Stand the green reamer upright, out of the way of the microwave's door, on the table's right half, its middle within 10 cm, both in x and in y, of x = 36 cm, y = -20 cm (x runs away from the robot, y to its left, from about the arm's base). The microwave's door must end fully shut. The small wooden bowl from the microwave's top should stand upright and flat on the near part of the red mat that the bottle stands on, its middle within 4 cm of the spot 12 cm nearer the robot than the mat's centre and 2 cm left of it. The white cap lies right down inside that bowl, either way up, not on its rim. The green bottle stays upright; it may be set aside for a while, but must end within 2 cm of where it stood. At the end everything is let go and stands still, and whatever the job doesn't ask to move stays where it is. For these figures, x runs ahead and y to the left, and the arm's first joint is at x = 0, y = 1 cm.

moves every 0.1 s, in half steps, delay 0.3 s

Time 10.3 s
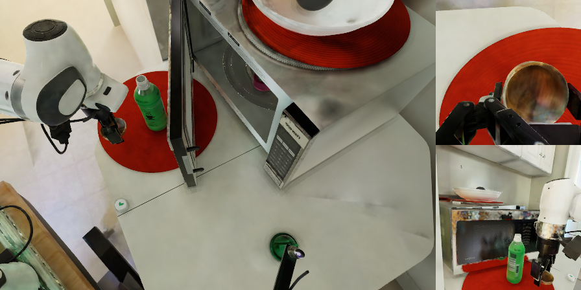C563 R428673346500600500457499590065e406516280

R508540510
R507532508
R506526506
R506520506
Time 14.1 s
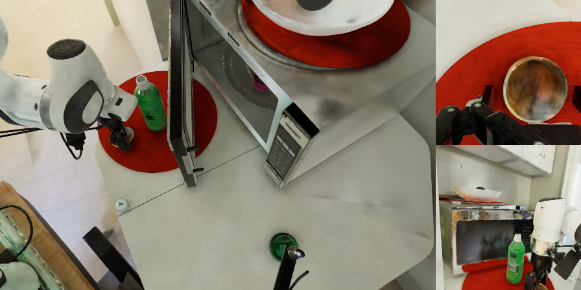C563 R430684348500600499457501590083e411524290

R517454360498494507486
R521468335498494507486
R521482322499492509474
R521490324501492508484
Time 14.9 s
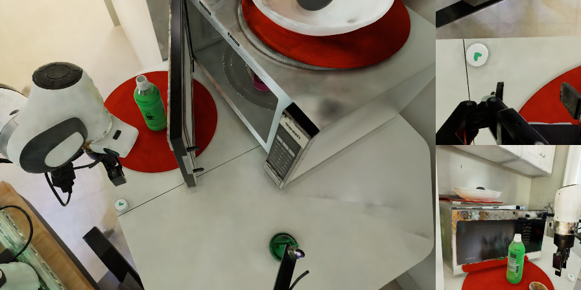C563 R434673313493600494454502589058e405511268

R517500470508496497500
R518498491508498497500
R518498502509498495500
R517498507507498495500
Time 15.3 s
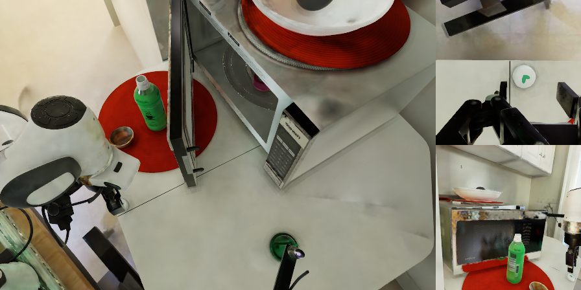C563 R435673298490599492452502588055e403509263

R515498507507500495500
R515498507507500495500
R515498505505500496500
R510498503
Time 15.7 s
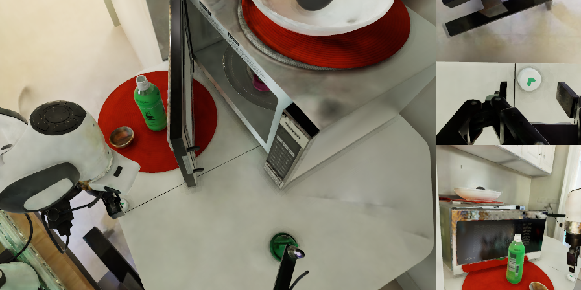C563 R435674297491599493452502587055e403509262

R504500501
hold
hold
hold
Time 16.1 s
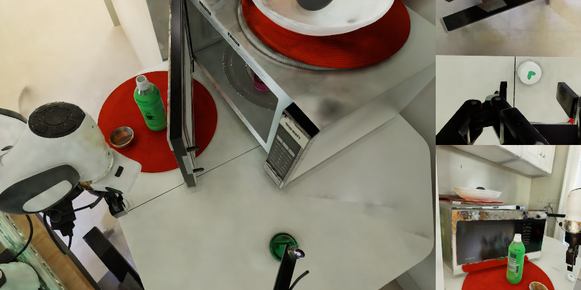C563 R437673298492600495451501587055e403509262

hold
R496504499
R493508498
R489518498
R484528497
R485540499
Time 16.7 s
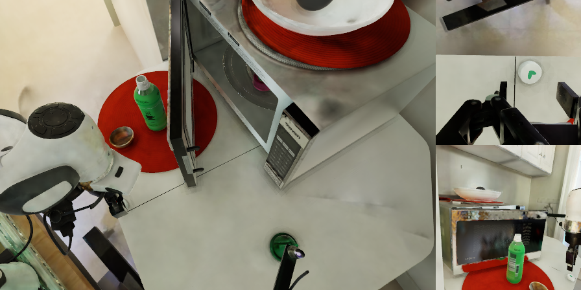C563 R437673297493600495451501587055e404509262

R487550500
R489554504
R488558507
R488554509
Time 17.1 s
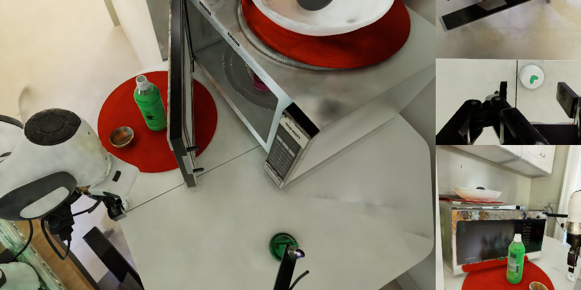C563 R436676296493600496451500587055e406510264

R491550512
R497540514
R498532513
R498524513
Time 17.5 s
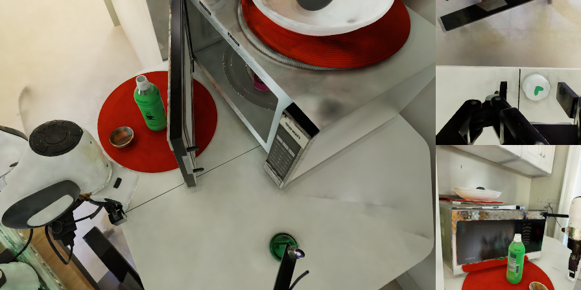C563 R435681295493600496451500587055e411513268

R498520513
R497516514499500503460
R497514514499500503460
R496514512499502503460
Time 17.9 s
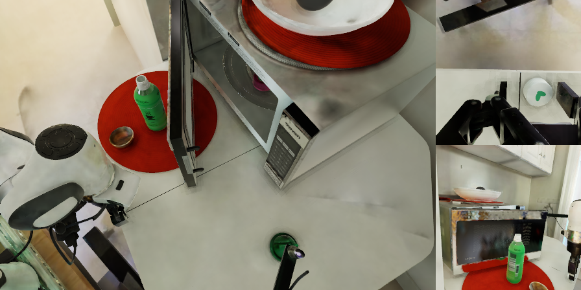C563 R435684295493600496451500587055e414515271

R496514512499502503460
R497514510499502503468
R496512506499502503471
R497512503499500503471
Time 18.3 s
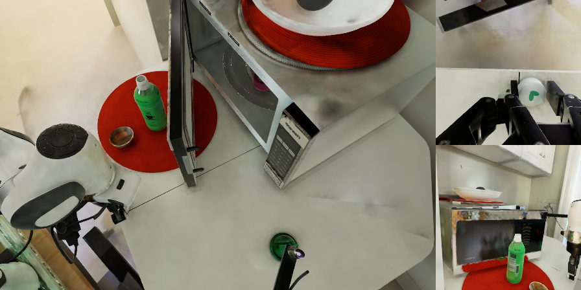C563 R435684296493600496451500587030e415515271

R497512503499500503471
R497512503
R496512501
R496512501
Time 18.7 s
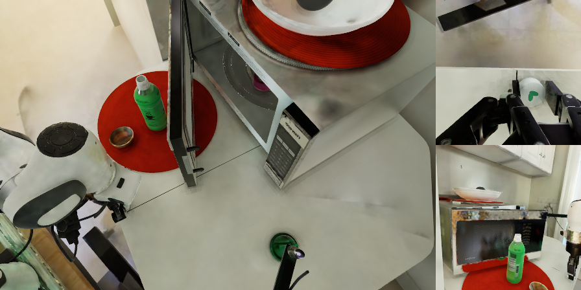C563 R435684296493600496451500587030e415515271

R496512501
R496512501
R496512501
R496512501
R496512501
R496512501
R496512501
R496512501
R496512501
R497490503
R500470506
R498456529500508500490
R498444548499516498490
R494436589498526494490
R487432622498534494490
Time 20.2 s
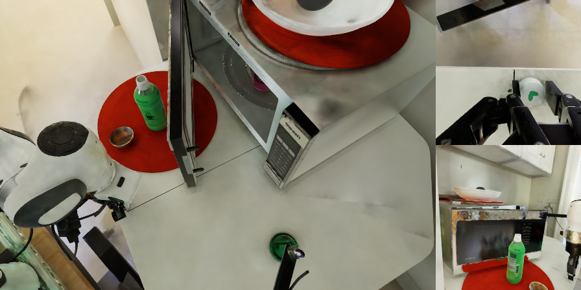C563 R435683298492600497451499587030e414515271

R475432654498538494490
R467434672498538494490
R462446671498538494490
R464458664499540496490
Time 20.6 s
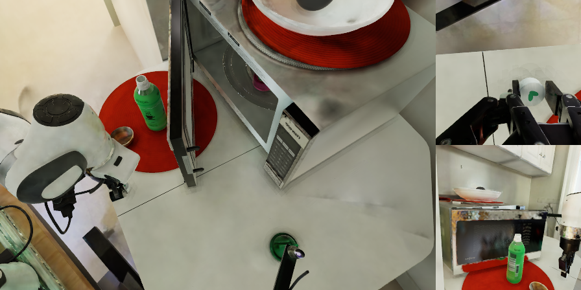C563 R435676314496600499464500593030e408513270

R472484629499538496490
R481512600497534497490
R493538556495524498490
R499554526494516500490
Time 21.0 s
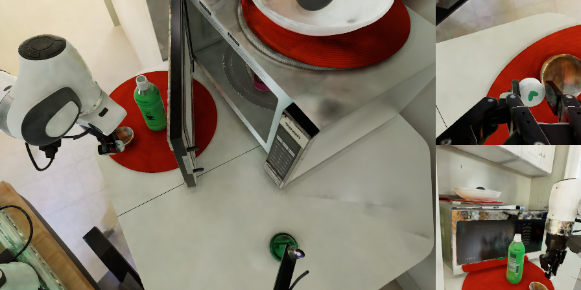C563 R429668340499600502482498598030e403513275

R502544510494508500490
R502526506
R503510508
R500498506
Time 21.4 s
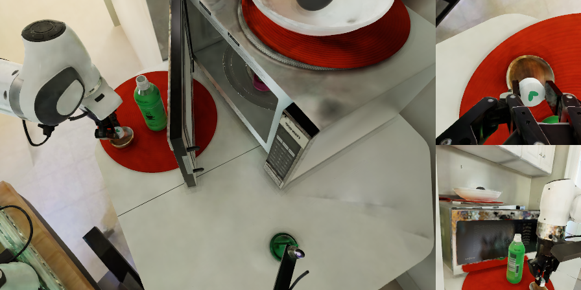C563 R428674346499600500492500600030e405516281

R498494507
R498494505
R497496503
R498496501
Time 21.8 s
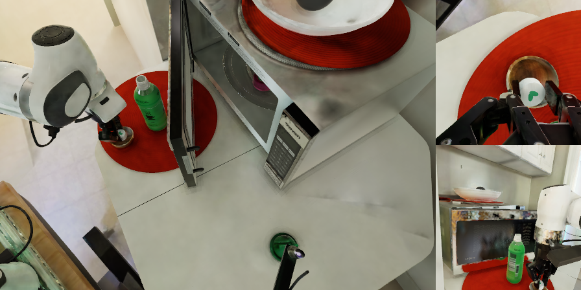C563 R428676347499600500493500600029e406518284

hold
R501496497
R501496497
R501496497
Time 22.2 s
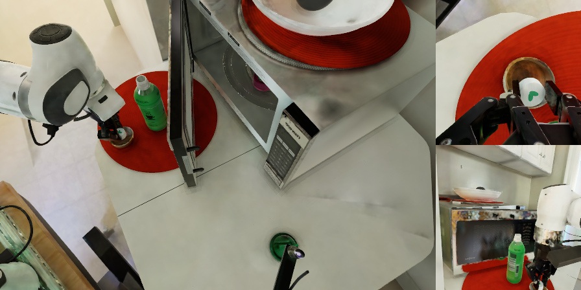C563 R428676347500600500493500600029e406518284

R499496498
R499496498
hold
hold
hold
R499500496
R499500496
R498500494
R498500494
R498500494
R499500496
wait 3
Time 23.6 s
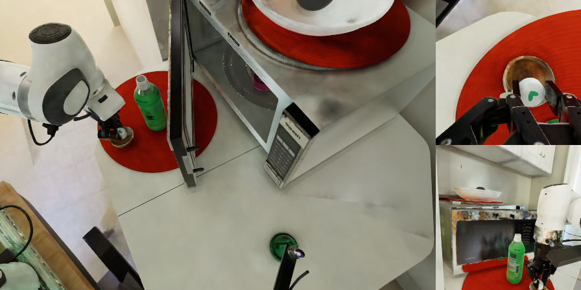C563 R428675347500600500493500600029e405518284

R499504498
R500508500
R500516500
R501524502
R501530502
R501536504
R501536508
R502532512
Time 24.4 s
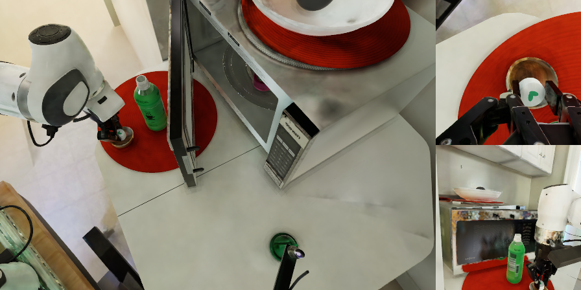C563 R428676346500600499492501600029e406518284

R504526516504502501514
R504522518506502500508
R505520519506502500508
R505520519
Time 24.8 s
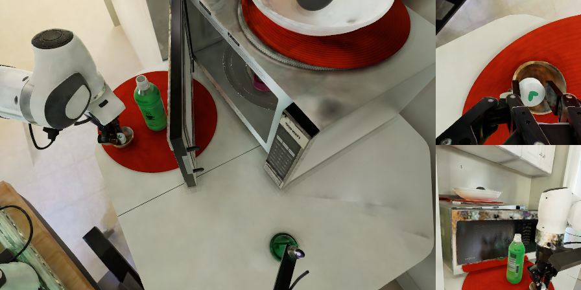C563 R427678345499600497492503600029e406519285

R504520518
R505518515
R504514511
R503508509
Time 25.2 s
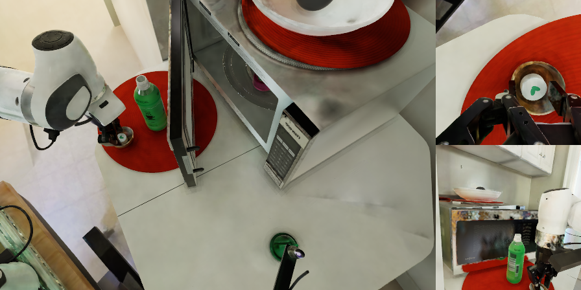C563 R427679345500600499493501600037e407520286

R500502506
hold
hold
hold
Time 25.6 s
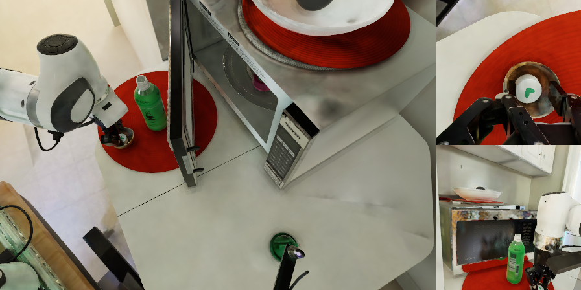C563 R428681347500600500493500600037e408521288

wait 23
R501476497
R501454497
R516414490499492496500
R531378485502482493500
R561350467502470489500
R584334450502462487500
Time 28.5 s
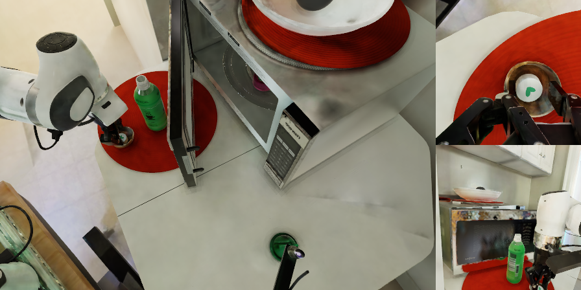C563 R428678347500600499493501600037e406519284

R604334435501460485500
R614340427501460485500
R614346422500460483491
R612348421498460484491
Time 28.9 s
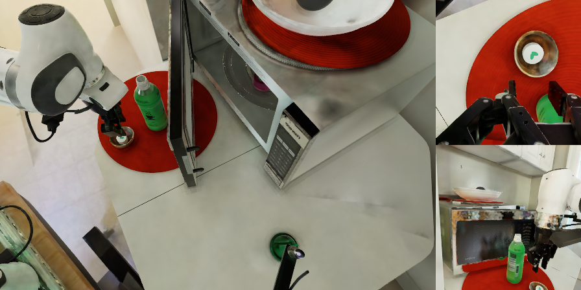C563 R439658343506600499479502598037e399511270

R598352424498460484484
R586354426496460484491
R581380441498466484484
R580406456499474485491
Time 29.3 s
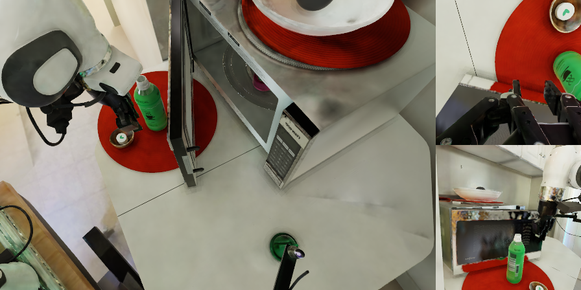C563 R455637332512599501463504593026e391506254

R587442475500482489484
R594470489501486491491
R611484502502490493494
R626490514504490492500
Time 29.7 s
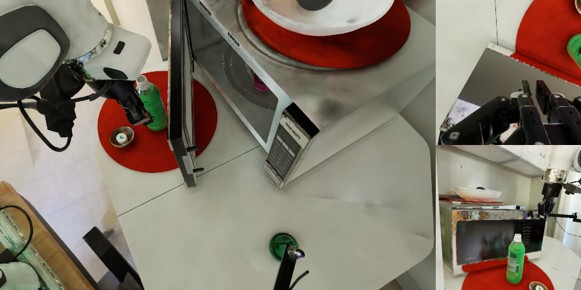C563 R464623326517599503454505589008e385505244

R641496525505492492500
R646500534507492491500
R649502542508492493500
R649502548509494495500
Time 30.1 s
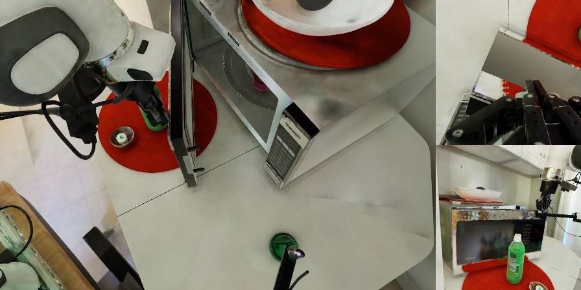C563 R477620323519598505452505587000e388505245

R647500553511494494500
R646500558510494492500
R631502557508492493500
R617502553508492493500
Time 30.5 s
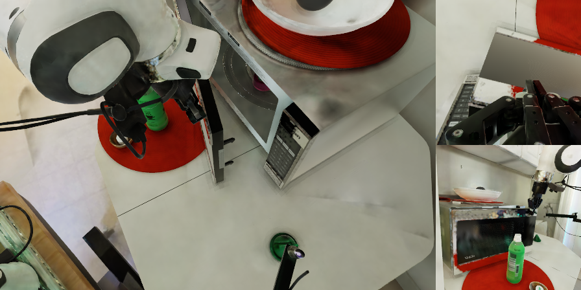C563 R494620326520598509451502587000e397506253

R598502547506494494500
R585500540506494494500
R569498532504494494500
R559498528504494494500
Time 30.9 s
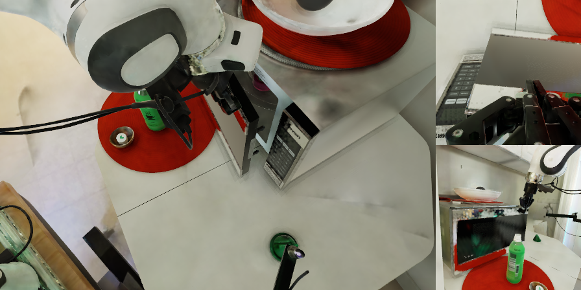C563 R507621332521597512451500587000e405509260

R552498526504494494500
R549498523502494495500
R547498523502494495500
R546498522503494497500
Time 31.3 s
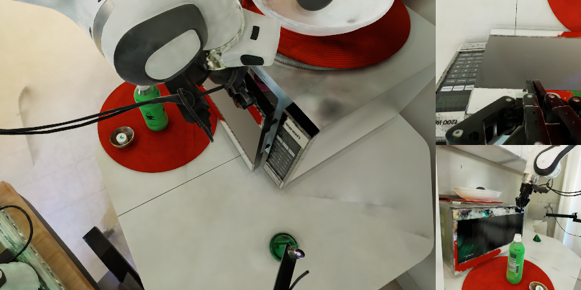C563 R511621334522597512451500587000e409511264

R546498522503494497500
R546498522503494497500
R540498517501494497500
R533498516501494497500
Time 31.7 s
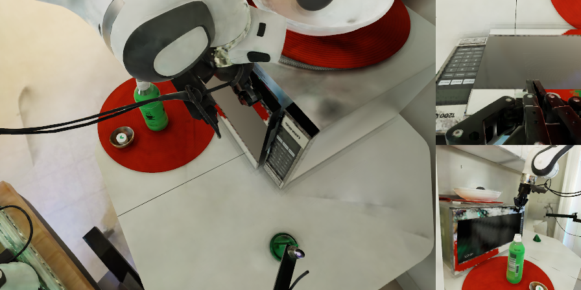C563 R514621336522597513451500587000e410512265

R530498513
R526498512
R525498510
R525498510
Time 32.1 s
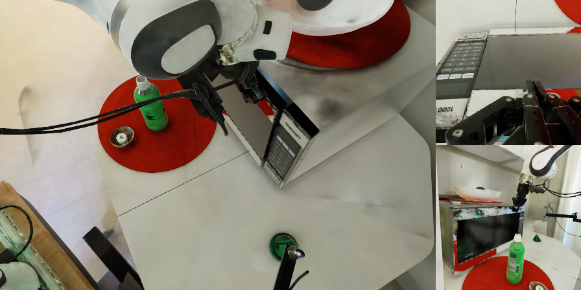C563 R516621337523596513451500587000e412512266

R522498509
R515500507
R513498508
R513496508
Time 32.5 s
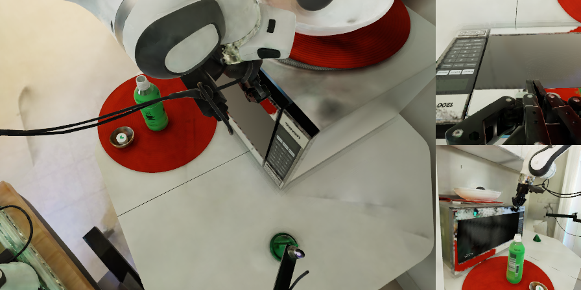C563 R518621337522597513449500586000e412513267

R513496508
R513496508
R494496496501508496500
R475496484498516494500
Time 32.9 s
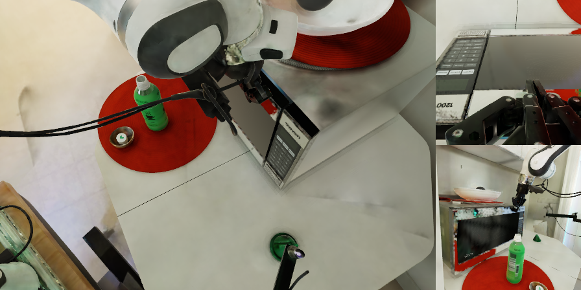C563 R518621337522597513448500586000e413513267

R455506459495530491500
R436518436490542491500
R447546413490548489500
R466568400489552487500
R493594381492560484521
R511614371494566483521
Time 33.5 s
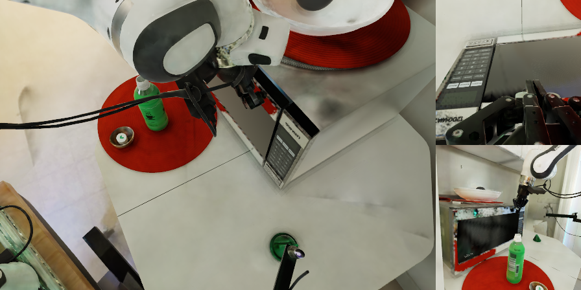C563 R514624332525597505463505593000e412512266

R519626363499574479539
R520630363501578478530
R524628366504580475540
R527624369505582473533
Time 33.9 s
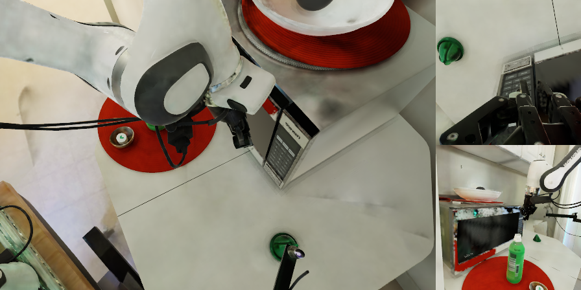C563 R516636315530595492490511599017e413513266

R543620378503580467540
R558618385500580464537
R569602409495568463528
R577588432493558464520
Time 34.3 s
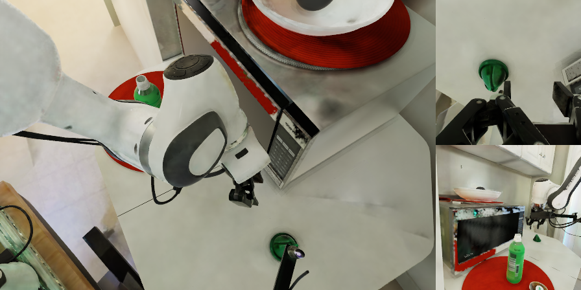C563 R522657290534591476538510592055e422521275

R570566458493542469511
R559548474495532474500
R539526490498520482500
R521508499500510487500
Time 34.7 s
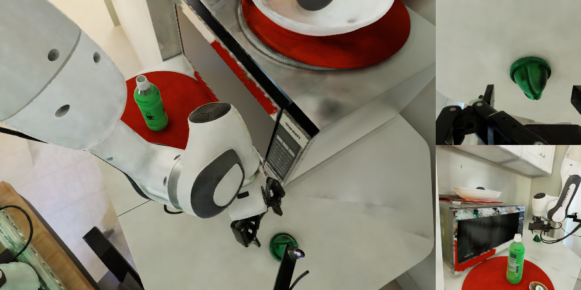C563 R531672276537585461567505574084e430533287

R507496502501506491500
R499490503502504495500
R493490505502504495500
R492492503
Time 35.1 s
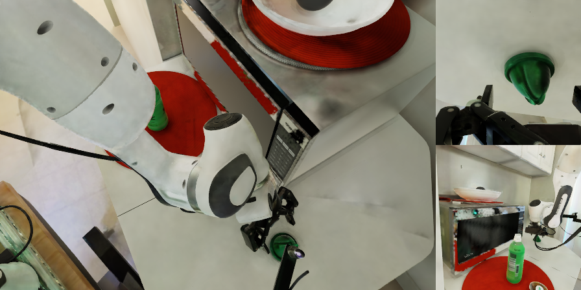C563 R537676274539581457572503569084e433541293

R491494503
R487498500
R489500498
R490500497
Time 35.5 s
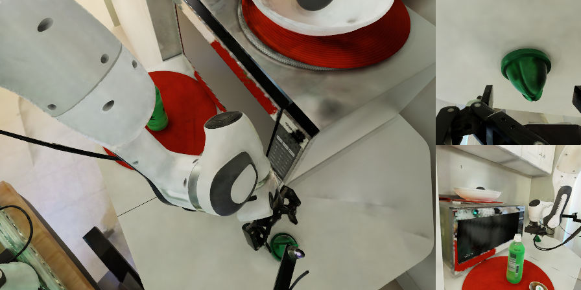C563 R537675275540581456573501568084e432542294

R496500499
hold
hold
R499496503
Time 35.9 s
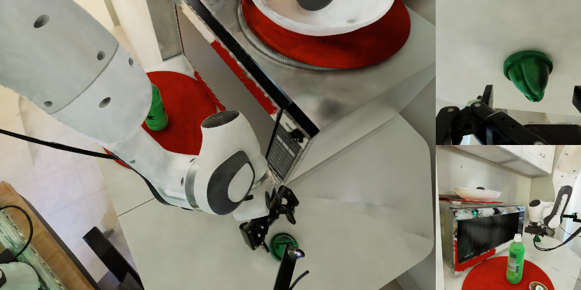C563 R536675274540580456574501568084e432541294

hold
hold
hold
hold
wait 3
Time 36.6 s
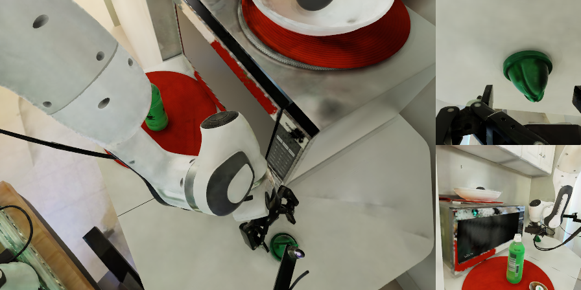C563 R536675274540581457573500568084e432541294

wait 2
R501506497
R503510497
R506520494
R511530490
R518540485
R525550480
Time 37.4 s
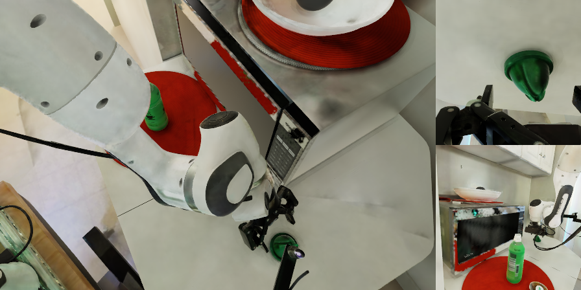C563 R536675274540581457574500568084e432541294

R529554481
R536554481
R538550486
R536546489
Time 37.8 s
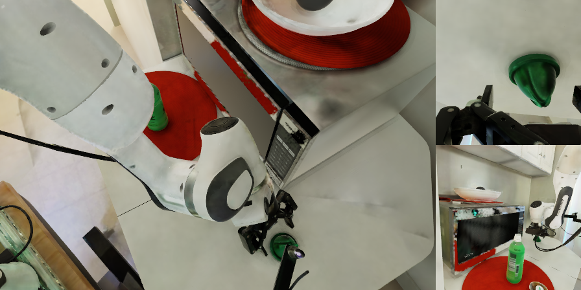C563 R536678272539581457574501568084e433543294

R532540495
R529534498
R523528500
R522522503
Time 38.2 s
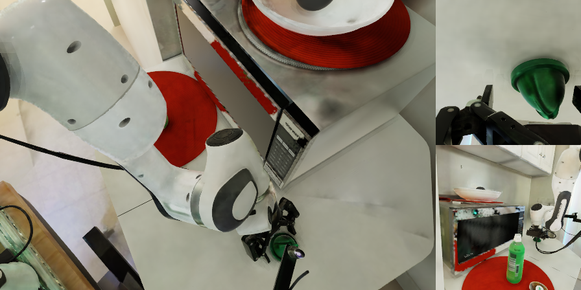C563 R538682269539581457574501568084e436546294

R520520503502500499460
R518520502502500499460
R518520502502500499460
R515518501500500500460
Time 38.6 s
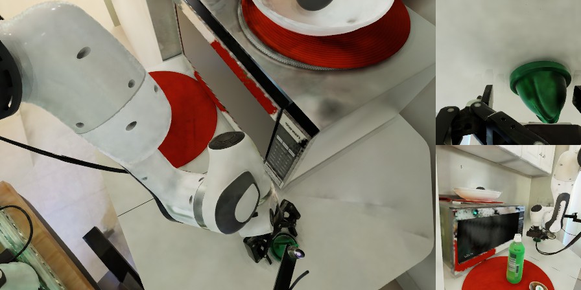C563 R539684269539581457573501568082e437548295

R511514500500500500460
R501516497498500501460
R497516497498500501460
R495516498499500503460
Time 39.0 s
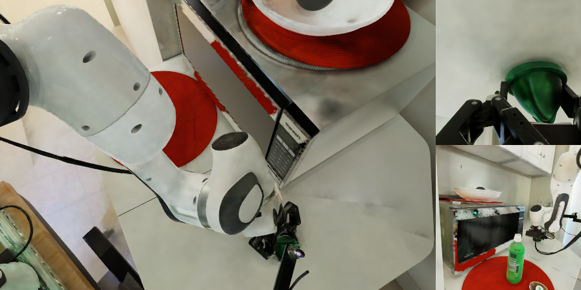C563 R541684269540581457573499568053e438549294

R495516498
R495516498
R495516498
R495516498
R495516498
R495516498
R495516498
R495516498
R495516498
R495516498
R495516498
R495516498
R490508502
R487500505
R476484515
R464468524
R435464532
R406460534
R370462528
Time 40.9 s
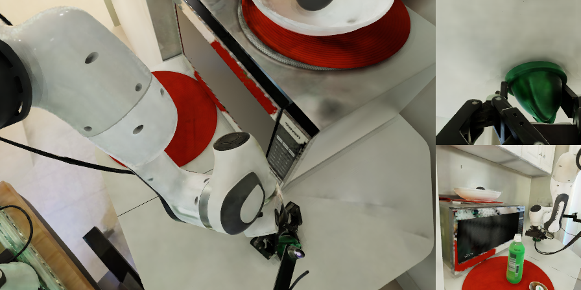C563 R541684270541581458573499568053e437549295

R345464524
R330468523
R323470524
R335472519
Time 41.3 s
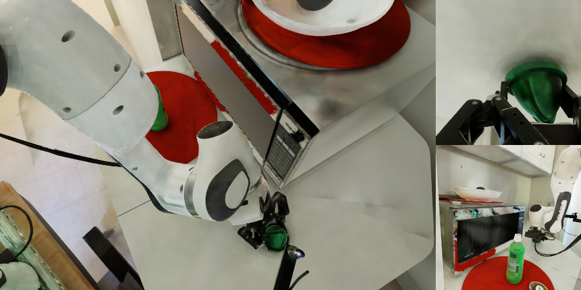C563 R530682276540581457572501569053e429545299

R346472515
R374478510
R398486505
R430496500
